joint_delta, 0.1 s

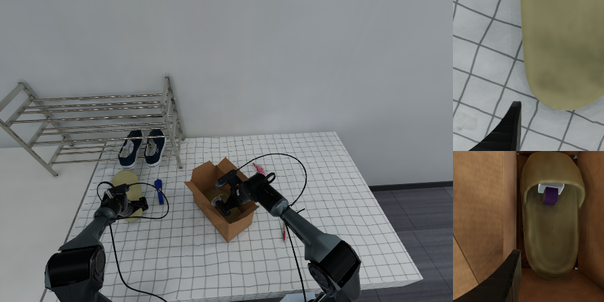R joints 33 98 -87 2 61 -4, 336 -55 201, 32 24 -92, 63 -78 1, 99. L joints 5 97 -59 9 36 -25, 366 365 80, 33 15 -93, 40 -92 -1, 99. Camera -73 -9 926, 67 -3 -74, -4 -100 1

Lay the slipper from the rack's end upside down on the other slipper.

R500488478500503506501 L500500500500500500501
